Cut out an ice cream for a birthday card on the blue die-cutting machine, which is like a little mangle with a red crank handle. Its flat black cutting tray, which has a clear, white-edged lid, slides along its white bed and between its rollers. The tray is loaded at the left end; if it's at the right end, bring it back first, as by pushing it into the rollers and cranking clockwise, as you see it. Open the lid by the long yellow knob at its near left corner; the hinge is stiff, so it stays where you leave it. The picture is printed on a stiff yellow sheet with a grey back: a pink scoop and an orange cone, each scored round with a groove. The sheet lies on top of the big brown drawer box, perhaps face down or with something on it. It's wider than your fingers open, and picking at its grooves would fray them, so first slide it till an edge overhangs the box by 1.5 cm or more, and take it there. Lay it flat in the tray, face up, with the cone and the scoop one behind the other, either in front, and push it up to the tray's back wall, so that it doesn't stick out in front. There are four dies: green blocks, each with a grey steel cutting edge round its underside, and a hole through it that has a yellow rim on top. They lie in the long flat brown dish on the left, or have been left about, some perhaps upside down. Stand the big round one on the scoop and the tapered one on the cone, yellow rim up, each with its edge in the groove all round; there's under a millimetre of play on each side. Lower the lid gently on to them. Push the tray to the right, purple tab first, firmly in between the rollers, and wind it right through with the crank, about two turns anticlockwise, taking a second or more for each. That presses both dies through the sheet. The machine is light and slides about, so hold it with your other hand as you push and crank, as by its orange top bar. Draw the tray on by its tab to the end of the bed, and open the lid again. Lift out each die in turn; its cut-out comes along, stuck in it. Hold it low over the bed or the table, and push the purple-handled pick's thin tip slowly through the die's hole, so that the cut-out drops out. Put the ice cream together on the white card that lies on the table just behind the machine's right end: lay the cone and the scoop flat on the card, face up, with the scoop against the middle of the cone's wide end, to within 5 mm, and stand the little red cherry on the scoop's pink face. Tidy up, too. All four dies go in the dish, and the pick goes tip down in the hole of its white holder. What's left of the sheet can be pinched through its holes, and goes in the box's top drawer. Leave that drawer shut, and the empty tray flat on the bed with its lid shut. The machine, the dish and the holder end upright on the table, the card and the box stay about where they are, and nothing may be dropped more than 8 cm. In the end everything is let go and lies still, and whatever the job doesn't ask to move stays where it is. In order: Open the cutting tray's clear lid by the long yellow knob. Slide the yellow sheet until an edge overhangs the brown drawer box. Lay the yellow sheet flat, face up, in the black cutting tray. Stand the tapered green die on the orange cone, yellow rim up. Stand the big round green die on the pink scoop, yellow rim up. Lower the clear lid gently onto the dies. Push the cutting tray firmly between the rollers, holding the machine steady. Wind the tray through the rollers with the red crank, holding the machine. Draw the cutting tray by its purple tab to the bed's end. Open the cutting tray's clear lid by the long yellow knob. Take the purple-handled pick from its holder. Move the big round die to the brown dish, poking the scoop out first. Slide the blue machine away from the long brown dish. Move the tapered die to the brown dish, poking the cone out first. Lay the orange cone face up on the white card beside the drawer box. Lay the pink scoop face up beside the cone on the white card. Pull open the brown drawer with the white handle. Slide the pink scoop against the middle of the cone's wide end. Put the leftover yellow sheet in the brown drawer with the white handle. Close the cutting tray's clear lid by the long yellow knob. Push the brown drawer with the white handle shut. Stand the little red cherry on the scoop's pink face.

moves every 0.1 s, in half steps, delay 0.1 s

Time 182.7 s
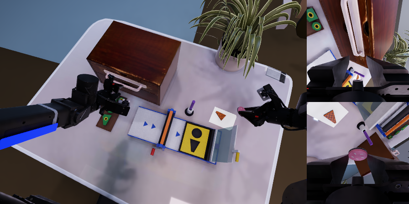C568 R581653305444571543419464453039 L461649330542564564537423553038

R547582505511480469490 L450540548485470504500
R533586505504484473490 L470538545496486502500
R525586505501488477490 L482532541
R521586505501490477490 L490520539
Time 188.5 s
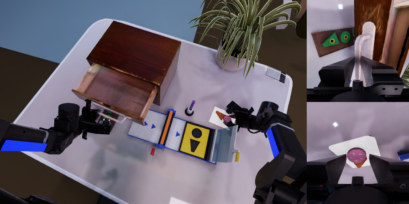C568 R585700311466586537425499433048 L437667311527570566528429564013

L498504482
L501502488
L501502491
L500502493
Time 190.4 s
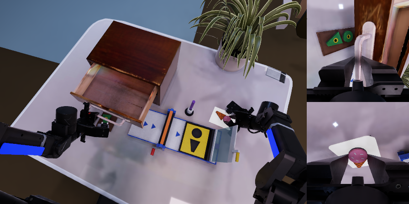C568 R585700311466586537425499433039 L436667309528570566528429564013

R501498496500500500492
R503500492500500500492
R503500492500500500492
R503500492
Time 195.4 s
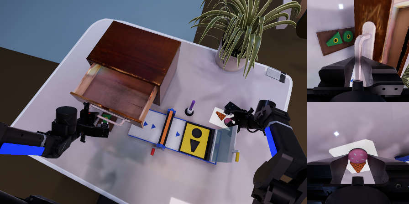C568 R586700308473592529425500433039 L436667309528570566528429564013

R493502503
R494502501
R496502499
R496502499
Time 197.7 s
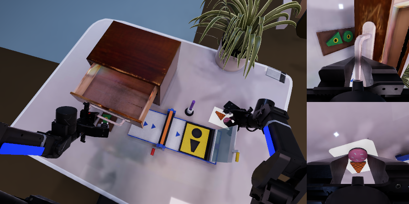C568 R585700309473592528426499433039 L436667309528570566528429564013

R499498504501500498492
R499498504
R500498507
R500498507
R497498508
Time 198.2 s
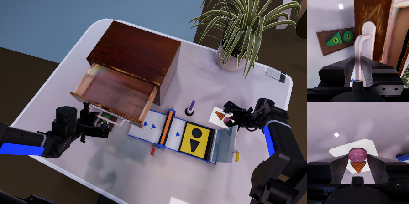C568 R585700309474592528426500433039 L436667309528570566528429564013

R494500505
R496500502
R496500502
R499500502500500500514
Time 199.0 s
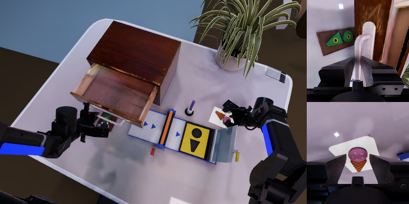C568 R584700310474592528426500433048 L436667309528570566528429564013

hold
R505488496 L500500500500502500523
R507476493 L500500500500502500523
R520454489506494499500 L485484494503496507517
R535434488511486498500 L461464497511488512500
R551414482519476494500 L466458486509490511500
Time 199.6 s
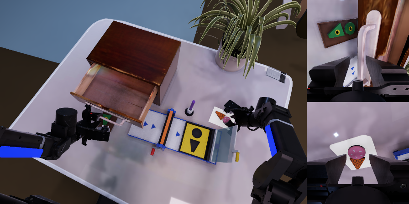C568 R587694309474592529428502431048 L439665305535571562527430566035

R551404474522468493500 L470462480505492511500
R534398460516492498500 L497462469500494507500
R513398446507516505500 L519466457492496504500
R494400438499538509492 L540468448486496500496
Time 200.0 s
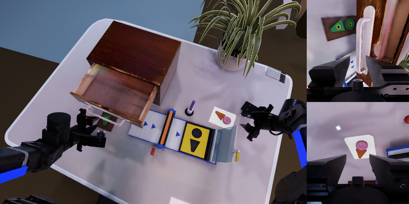C568 R595678302474590534433509426048 L441659298537571560527430567035

R485400434496552509492 L550470444484496499500
R479404428492558512489 L566478456478494500500
R483406426490562510492 L577484468477494501500
R470414424485566512492 L586496488473494504500
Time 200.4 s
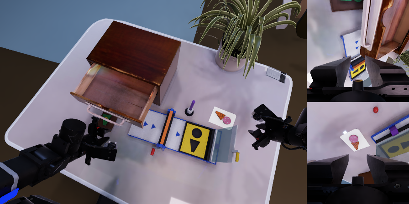C568 R591660288480590538413502450036 L457655285544578545527441576032

R456422422479570513495 L589508505472494505500
R435434422469574513500 L595512514473494504500
R419446423461578515500 L598512513474496502500
R424462434464570514500 L600514513474498502500
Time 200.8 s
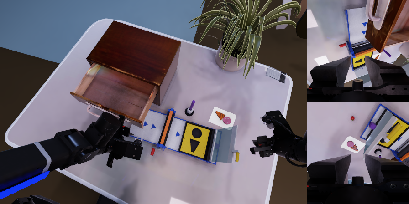C568 R579644272490596528401490497030 L480657281546586521528463589032

R437472440468562512500 L602514514473498504500
R460488459477544509500 L601518515473500504500
R475500473485530504500 L599520519473500504500
R483520486494516501500 L594528525481500504500
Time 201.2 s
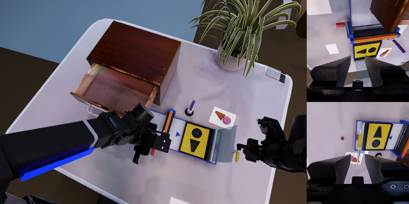C568 R570641265490598516405486526030 L499660280548588501530482594032

R487532491498506499500 L592532531487500505500
R491536499 L588538538493500510500
R495536504 L583542545498498511500
R499522504 L576548542498498511500
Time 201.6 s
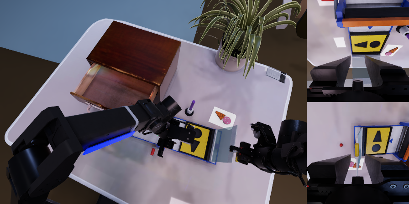C568 R567648263489598514406485531030 L522668283547587486532498595032

R503508502 L572554540498498511500
R504500501 L556554531503500509500
L542554524509500508500
R503498499 L536554522511498505500
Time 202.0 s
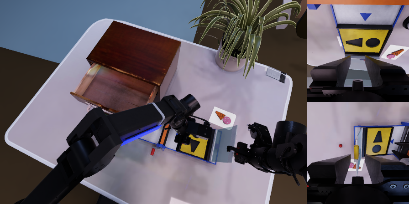C568 R566649263489598514406485531030 L535677284544587480532505594032

R504496501 L535556524514498505500
R503496499 L526548525514498505500
L521540526515496506500
L507524529515496506500
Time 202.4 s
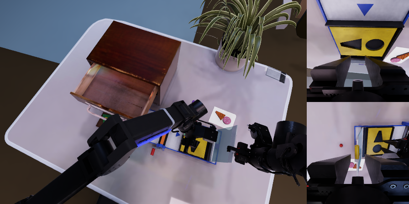C568 R567649263490598514406486531030 L541685283545587479533505594032

L499514530515496506500
L493508532515498506500
L492508533515498506500
L492510533515498506500
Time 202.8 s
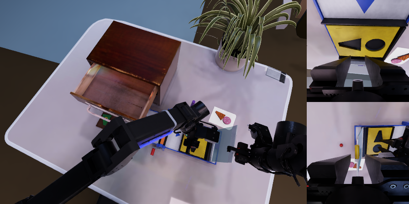C568 R567649263490598515406486531030 L543686283544587480532506594032

L492510533515498506500
L492506526512498503500
L496504517508498503500
L499500509
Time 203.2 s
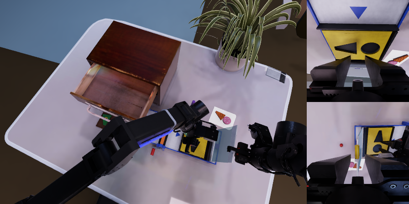C568 R567649263490598515406486531030 L542687286542589485531502595032

L502498504
hold
hold
R499512502 L502512501
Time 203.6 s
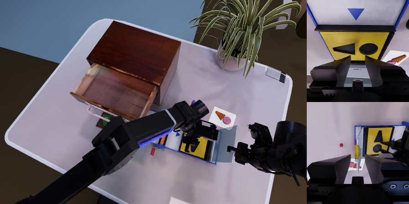C568 R567649263490598515406486531030 L542687287542590486531501595032

R497524501 L501524503
R496528502 L500532500
R498524503 L500532500
R498518503 L501522503
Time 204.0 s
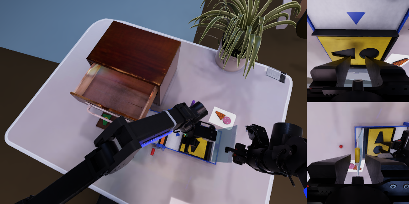C568 R566653263490598515406486530030 L542692287542590486531501595032

R499516502 L501516503
R499512502 L501510503
R499508502 L501506503
R499504502
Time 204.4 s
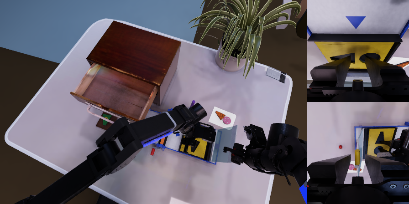C568 R566654264491598515406486531030 L542694287542590486531500595032

R498504499
R498504499500502500492 L499502502501500498492
R500504500500502500492 L499502502501500498492
R500502500500500500484 L500502500500500500484
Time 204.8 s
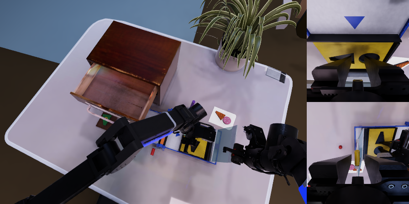C568 R566655264491598515406486531022 L542694287543589487531499595025

R500500500500500500486 L498502496499500502485
R500500500500500500489 L498502496499500502487
R499500502499500502492 L499502497500500500491
R499500502499500502495 L499502497500500500495
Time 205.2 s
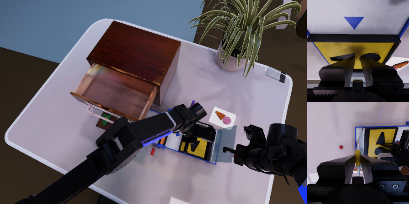C568 R566655264491599515406487531010 L542694287543589486531500595013

R497500501500500500495 L498502499500500500495
L498502499500500500495
hold
L498496499
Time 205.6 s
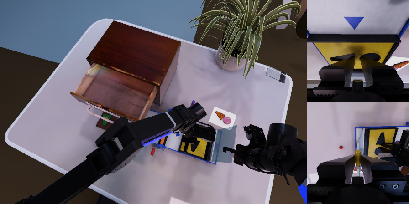C568 R566655264491599514406487531010 L542694287543589487531499595013

L499492497
L499480497
L501468496
L499456497
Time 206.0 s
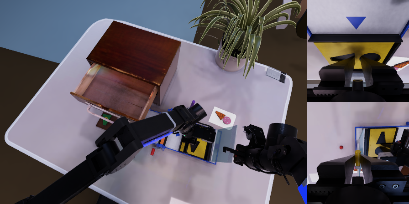C568 R566655264492599514406487531010 L541694286542590486531500595013

L499448502
L501452503
L502460504
L502476504
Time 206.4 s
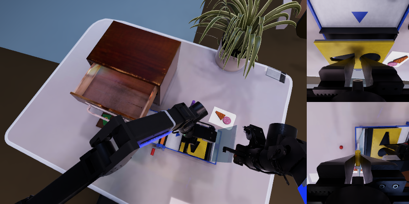C568 R566655264492599514406487531010 L540687286542590486531500595013

L504484505
L505486506
L505486506
L505486506
L507486507
L507488505
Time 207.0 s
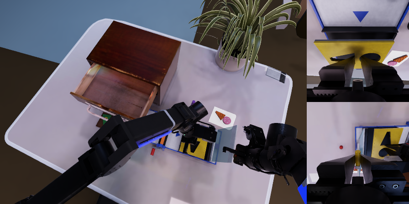C568 R566655264492599515406487531010 L540686285541590486531500595013

L505490503
L504494501
L503496499
hold
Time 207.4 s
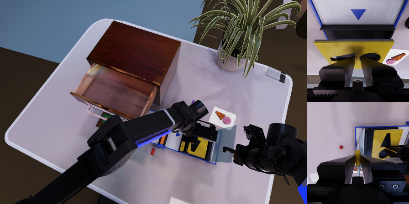C568 R566655264491599515406487531010 L540685286542590486531500595013

hold
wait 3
L489480505500498500490
L478462507500494500490
L464436514500490500490
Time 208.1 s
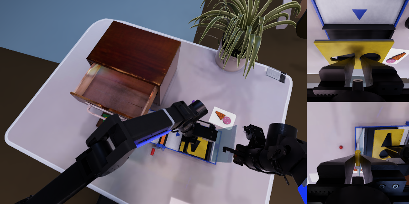C568 R566655264491599515406487531010 L538681286543589487530500595013

L455424516500486500490
L452420518500486500490
L449422518500486500490
L441424523499474502490
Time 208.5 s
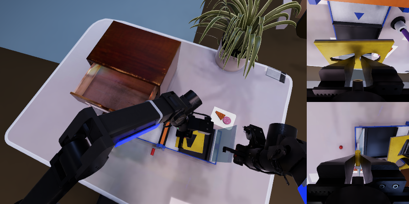C568 R566655264491599515406487531010 L530665290545589491522499598013

L436420527499464502490
L435422535501456503490
L430424542502450501490
L419438549501444503490
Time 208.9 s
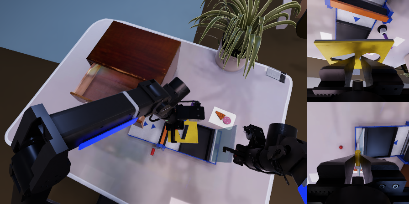C568 R566655264491599515406487531010 L518649296546589502497500600013

L411450553501440503490
R489498505 L403470557502436501490
R477494509 L397484558502432501490
R453490516501500503491 L395494562503432499490
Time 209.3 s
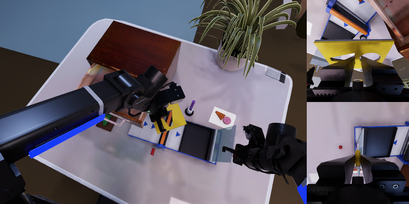C568 R565654264491598515406487531010 L502642304543589517464500593013

R437488522 L397496563503432499490
R420496525 L397498563503432499490
R416504527 L396498560504432501490
R415518529 L399504559504434501490
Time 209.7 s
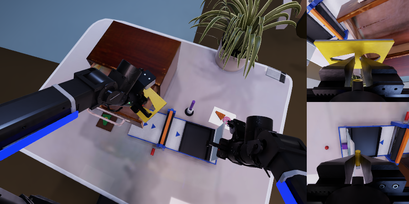C568 R550654269488598516406483531010 L483641314532589533428500570013

R416528527498502496491 L401512561504436501490
R419544527 L420532557504460501490
R423554528 L438546552503482502490
R433564524498504499491 L458562544
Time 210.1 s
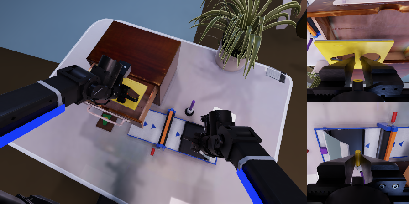C568 R533661275488598516406484530010 L466645324520588542410500543013

R442568521 L470568537
R454574517 L479566527
R463578516 L486564520
R476574510 L491554513
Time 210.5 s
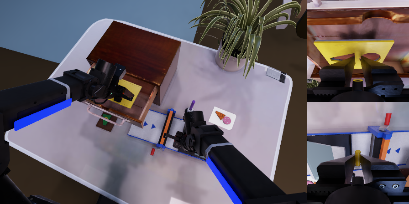C568 R520677279487598516406483530010 L461659329520589541409501542013

R484568509501502498491 L492544512
R495556504 L493534510
R501550503 L495530507
R504538501 L497524505
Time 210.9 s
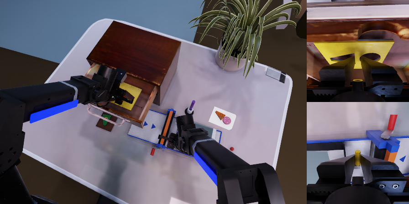C568 R517689280486598516406482530010 L460666330520589542410501543013

R507532500 L497518505
R507522500 L498512503
R507516500 L496510502
R508508498 L496508502502500504516
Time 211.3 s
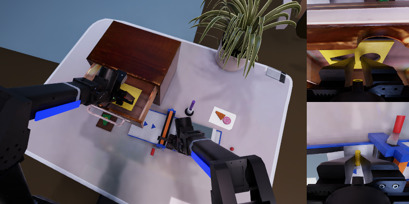C568 R516694280486598516406482530010 L460668330521588542410501543013

R510504500 L496508502502500504516
R508502498 L494506501502500504512
R508502498 L494508498
R510502500 L496506499
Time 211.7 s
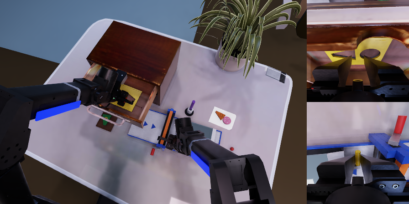C568 R516694280486598516406482530010 L460668330520588543410500543027

R510502500 L497504501
R508502498
R508500498
R508500498
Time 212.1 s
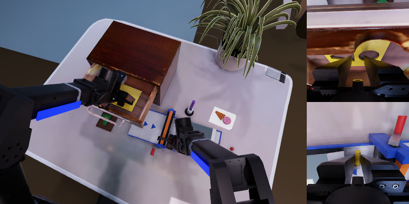C568 R516694280486598516406482530010 L459668331519588543410499543027

R507500500
R506500499
R506500499
R506500499
R504500501
R504500501
R504500501
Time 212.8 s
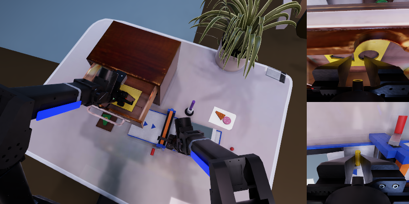C568 R517694280487598516406483530010 L459668331519588543409499542027

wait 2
R502500501500500500514 L500488500
R502500501500500500513 L500476500
R500496500499500502510 L500448500
R496490502 L502424504
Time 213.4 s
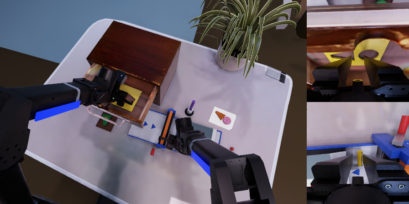C568 R518694280489598515406484531021 L459666330519588543409499543027

R496488502 L502428504
R498486503 L498432496
R497484505 L494432491
R495486504 L495442494
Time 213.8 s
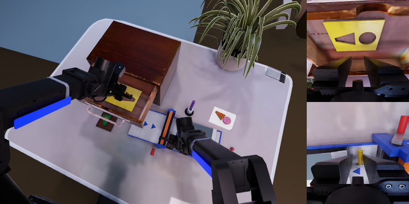C568 R518693279489598514406485532021 L460652331519588543410498543027

R502462501 L492458490
R511436498 L486472481
R508448498 L490478486
R512464496502496501500 L481486468
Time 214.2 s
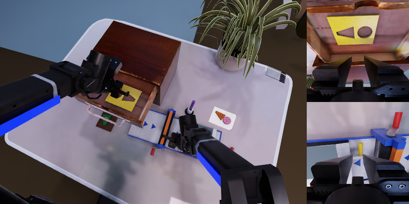C568 R520685280489598516407484533021 L458646330519588544409498542027

R517472490501494503500 L468490447499498497500
R536474493506488499500 L461494440
R547482498511482498500 L462498442503498495500
R553490497512480496500 L463504441
